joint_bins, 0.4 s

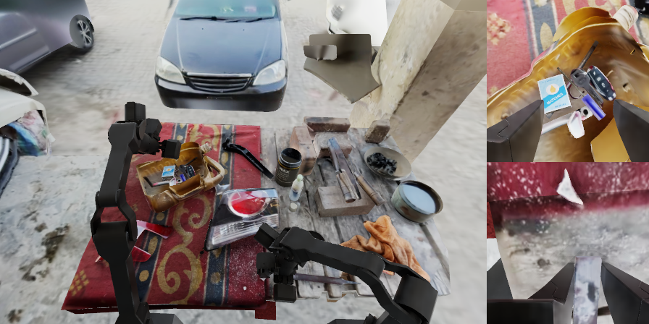R joints 51 99 61 -52 0 -36, 184 -83 20, -1 0 -100, 100 -6 -1, 15. L joints 7 124 130 -62 10 13, 535 343 210, 56 -11 -82, -16 -99 2, 48. Camera -69 56 851, 66 -1 -75, 2 -100 3

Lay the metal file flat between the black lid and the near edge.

128 129 125 133 128 128 0 128 128 128 128 128 128 140
